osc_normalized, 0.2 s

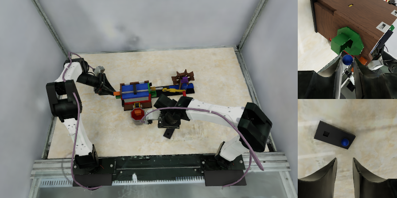R 179 -78 83, 18 23 -96, 98 -3 18, 27. L 348 215 132, 2 -79 -61, 25 -59 77, 17. Camera -194 7 963, 51 2 -86, -2 -100 -4

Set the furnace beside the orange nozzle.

[0.013, -0.009, -0.035, 0.009, 0.002, 0.005, 0.41, 0.000, -0.017, -0.011, 0.000, 0.000, 0.000, 1.00]
